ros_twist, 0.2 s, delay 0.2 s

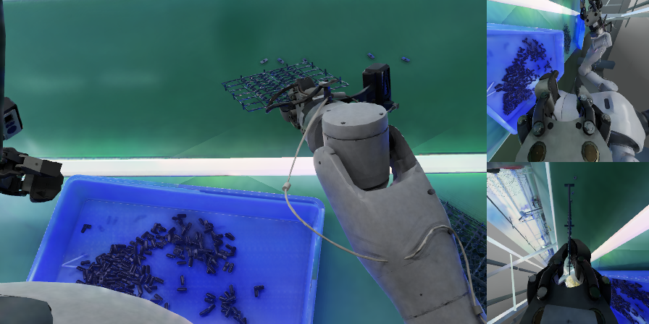R 556 -163 166, 78 33 -53, -52 -11 -85, 5. L 383 183 210, 5 -95 -31, 2 -31 95, 27. Camera -3 -199 858, 53 14 -84, 7 -99 -12

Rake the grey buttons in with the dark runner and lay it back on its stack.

right_twist: {linear: {x: 0.168, y: 0.039, z: -0.020}, angular: {x: -0.27, y: 0.43, z: -0.64}}
right_gripper: {position: 0.000}
left_twist: {linear: {x: 0.002, y: 0.002, z: 0.002}, angular: {x: 0.00, y: 0.00, z: 0.00}}
left_gripper: {position: 0.028}
